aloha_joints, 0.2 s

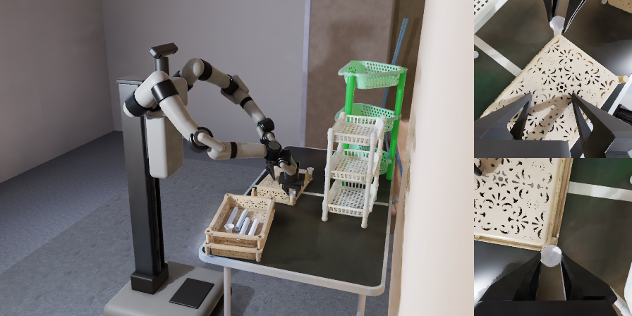R joints -36 1 -38 -63 -33 23 -72, 542 50 53, -3 37 -93, 99 12 1, 30. L joints -43 58 -65 -96 43 19 -19, 461 183 65, 36 -47 -80, -80 -60 -1, 71. Camera 918 -1653 842, -32 88 -34, 94 34 0
[-0.749, 1.018, -1.142, -1.675, 0.744, 0.338, -0.338, 0.79, -0.621, 0.017, -0.672, -1.101, -0.582, 0.396, -1.260, 0.33]

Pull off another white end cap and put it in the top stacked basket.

[-0.750, 1.019, -1.148, -1.671, 0.747, 0.359, -0.339, 0.79, -0.631, 0.016, -0.671, -1.107, -0.575, 0.394, -1.278, 0.00]
